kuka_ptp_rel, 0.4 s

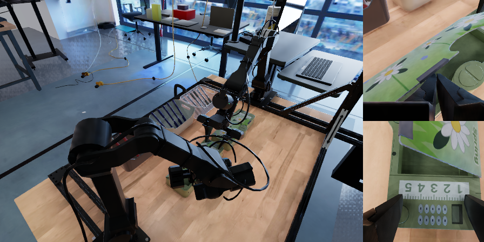R joints 2 112 69 -14 0 -1, -7 10 57, -2 54 -84, 100 3 0, 56. L joints -35 90 45 -40 -52 -84, -38 177 97, 61 -50 -62, -64 -77 -1, 0. Camera -258 517 629, 49 -59 -64, -77 -63 0

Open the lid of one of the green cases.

R: GRIP(56.2)
L: PTP_REL {A1 8.36, A2 -10.58, A3 -4.11, A4 4.40, A5 1.30, A6 13.85}
